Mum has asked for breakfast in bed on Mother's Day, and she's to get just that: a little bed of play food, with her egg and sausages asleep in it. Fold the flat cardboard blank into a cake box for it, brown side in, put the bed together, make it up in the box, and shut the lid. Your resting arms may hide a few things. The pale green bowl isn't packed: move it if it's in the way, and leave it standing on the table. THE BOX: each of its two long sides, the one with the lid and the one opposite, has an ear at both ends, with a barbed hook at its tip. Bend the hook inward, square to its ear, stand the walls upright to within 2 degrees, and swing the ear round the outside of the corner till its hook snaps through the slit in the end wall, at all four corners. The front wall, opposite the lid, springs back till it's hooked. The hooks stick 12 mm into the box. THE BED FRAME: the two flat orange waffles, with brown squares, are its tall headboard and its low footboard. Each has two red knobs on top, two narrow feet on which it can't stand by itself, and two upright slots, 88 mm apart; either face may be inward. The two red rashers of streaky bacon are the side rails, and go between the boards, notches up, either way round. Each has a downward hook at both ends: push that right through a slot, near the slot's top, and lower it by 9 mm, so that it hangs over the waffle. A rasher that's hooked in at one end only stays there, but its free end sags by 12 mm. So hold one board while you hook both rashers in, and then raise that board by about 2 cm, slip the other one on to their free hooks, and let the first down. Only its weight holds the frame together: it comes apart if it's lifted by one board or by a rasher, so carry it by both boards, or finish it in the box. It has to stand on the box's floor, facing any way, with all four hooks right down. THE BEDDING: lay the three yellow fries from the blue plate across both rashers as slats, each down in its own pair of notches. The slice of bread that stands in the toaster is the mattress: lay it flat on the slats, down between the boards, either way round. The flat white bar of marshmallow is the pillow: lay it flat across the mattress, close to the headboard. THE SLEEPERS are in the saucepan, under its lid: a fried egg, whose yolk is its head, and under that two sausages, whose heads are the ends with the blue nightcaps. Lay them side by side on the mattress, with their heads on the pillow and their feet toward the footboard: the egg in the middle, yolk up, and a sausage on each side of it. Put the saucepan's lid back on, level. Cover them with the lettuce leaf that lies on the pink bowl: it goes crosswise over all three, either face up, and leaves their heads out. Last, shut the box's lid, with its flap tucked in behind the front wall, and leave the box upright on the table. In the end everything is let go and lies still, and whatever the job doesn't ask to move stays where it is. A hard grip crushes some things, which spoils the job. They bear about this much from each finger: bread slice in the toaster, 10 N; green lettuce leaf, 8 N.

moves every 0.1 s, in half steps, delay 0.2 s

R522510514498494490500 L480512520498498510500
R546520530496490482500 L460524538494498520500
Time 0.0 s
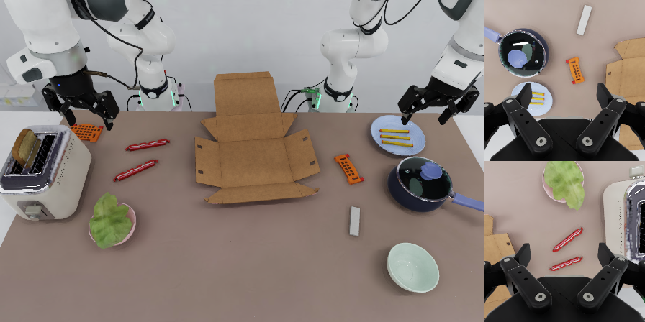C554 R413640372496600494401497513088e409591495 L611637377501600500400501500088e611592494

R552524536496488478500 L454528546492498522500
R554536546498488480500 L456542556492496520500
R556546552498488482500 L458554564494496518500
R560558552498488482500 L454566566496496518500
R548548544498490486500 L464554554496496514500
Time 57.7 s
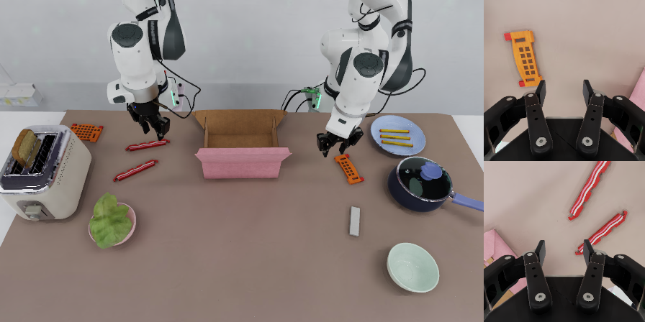C554 R430689410496600500415497552065e417590524 L581700401502600500402502479064e605590509

R420502556508534498510 L572536510500492502500
R436500550506528498500 L558530508500492502500
R434502552506528498500 L552538506498492502500
R432502556508530500500 L548548506498492502500
R422504560508534500500 L550562506498492504500
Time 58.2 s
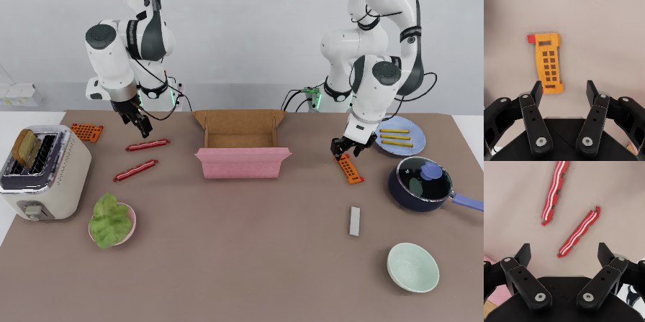C554 R417690415498600505423495564087e417590527 L592706402501600501403502475063e606590509

R436502550506528500500 L540554504500494502500
R434502552506528500500 L524538500
R430504556506530500500 L506520494
R420506562508532502500 L498510490
R434504556506526502500 L496506490
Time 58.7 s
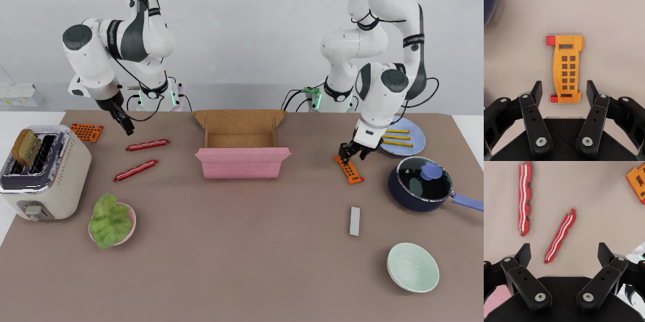C554 R405692421500600509435493576087e417591529 L600714404501600500404501471063e607590508

R432506558506526504500 L496506490
R428508562504528504500 L496506490
R418512568506532506500 L496506490
R432508560504526506500 L498504490
R430510560504526508500 L498502492
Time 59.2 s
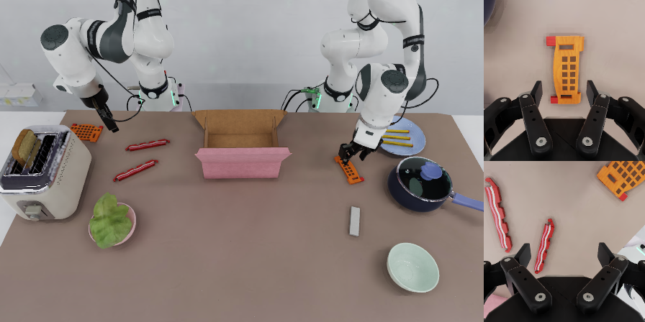C554 R391695428505599512451492587087e418591530 L600714404501600500404501471063e607590507

R428514560502528508500 L498500492
R420518564500530508500 L498498494
R434514554500524508500
R432520550498526510500
R428526544496530510500
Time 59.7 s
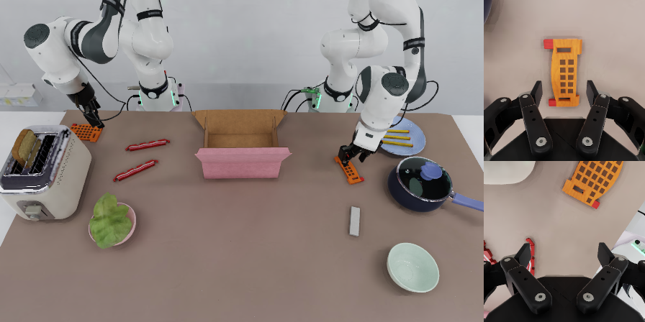C554 R380698435507599512465491593087e419591531 L599715403500600500404500471063e608590506

R420532544496532510500 L502498504
R416542540494536512500 L502498504
R420546530494536512500 L502498504
R430546522496532512500 L502498504
R450538516500524510500 L502498504
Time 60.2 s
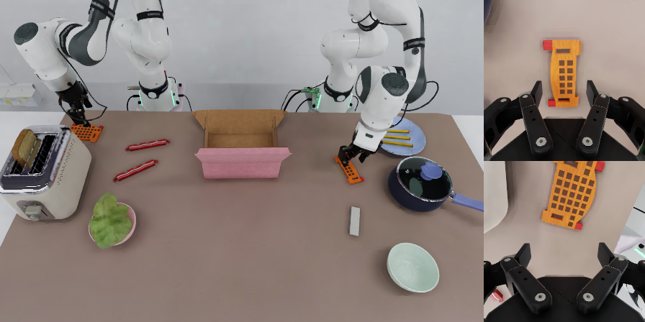C554 R366703441507600507485494599087e420591530 L599715403500600500404500471063e608590506

R460538510502520508500 L502498504
R466538508500518506500 L502498504
R468538508500516506500 L502498504
R470536510500514506500 L502498504
R474530510502512506500
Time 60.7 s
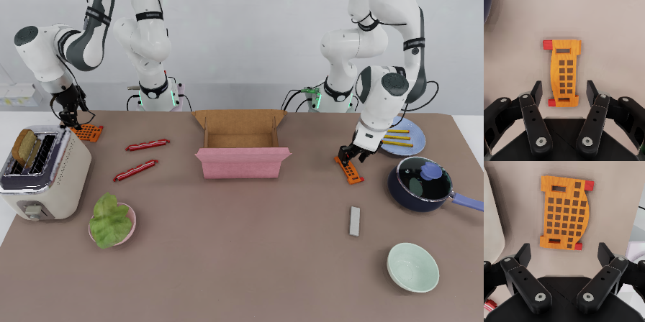C554 R358710442503600501501499600087e419591527 L599715403500600500404500471063e608590506

R478526510502512506500
R478524508502510506500
R478524508502510506500
R478524510502510506500
R482520510502506504500
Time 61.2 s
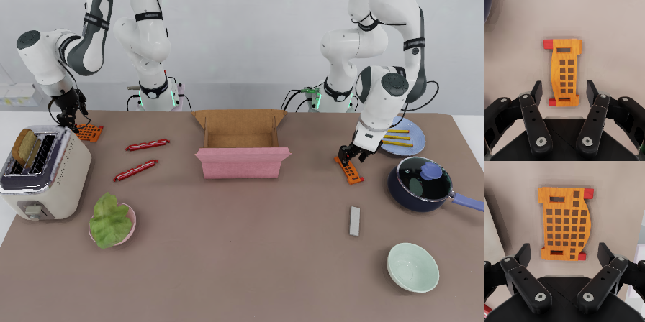C554 R356714441502600499507501600087e417590525 L599715403500600500404500471063e608590506

R486516510504504504500
R488512510
R490510510
R490508510
R490508510
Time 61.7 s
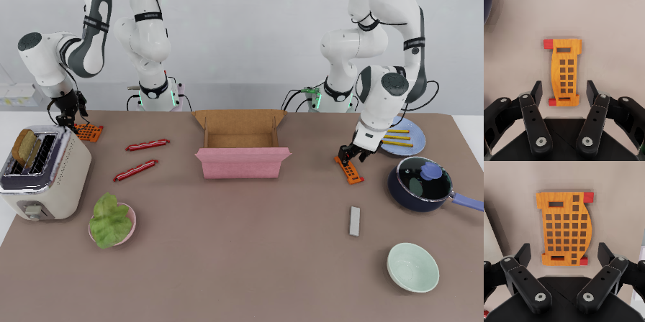C554 R355715441501600499510501600087e416590524 L599715403500600500404500471063e608590506

R490508508
R494506504
R498504502
hold
hold
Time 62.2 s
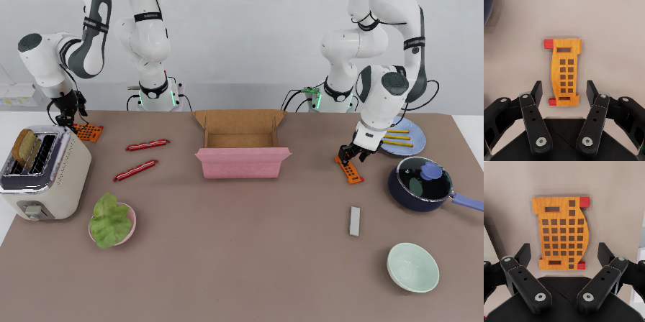C554 R353717443500600500511500599087e416590523 L599714403500600500404500471063e608590506

hold
hold
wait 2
R500524500 L500530502500498502500
R500550500 L498556504500496502500
R502562502 L498568500
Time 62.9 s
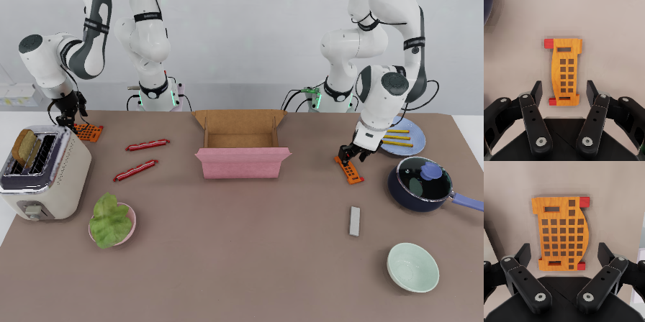C554 R353717443499600500510500599087e415589522 L600715403500600501404501471063e608590505

R502564504 L498570494
R502544502 L496554488
R500524500 L496536484
R500508500 L496520482
L496512482
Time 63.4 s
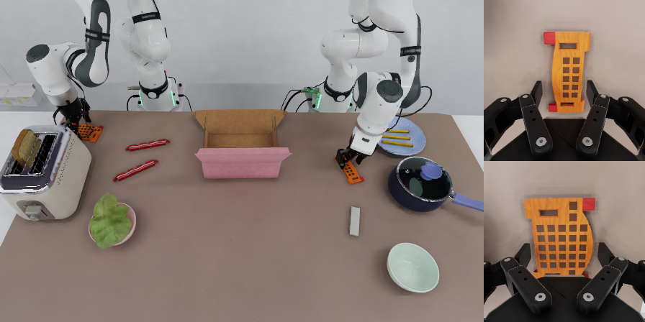C554 R354726443500600500510500599087e412589517 L600723406500600501405500469063e608590503

L496510482
L498510484
L498510488
L498508490
R498498498498500500460 L498502492500500500460
